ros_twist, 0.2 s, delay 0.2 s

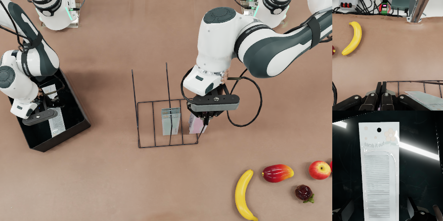R 493 -484 13, -1 0 -100, 35 -94 -1, 90. L 624 149 285, 43 1 -90, 5 -100 1, 5. Camera 864 28 1052, -34 -1 -94, 0 100 -1

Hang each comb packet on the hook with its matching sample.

right_twist: {linear: {x: 0.001, y: -0.002, z: 0.003}, angular: {x: 0.00, y: 0.00, z: 0.00}}
right_gripper: {position: 0.090}
left_twist: {linear: {x: 0.000, y: 0.000, z: 0.000}, angular: {x: 0.00, y: 0.00, z: 0.00}}
left_gripper: {position: 0.000}
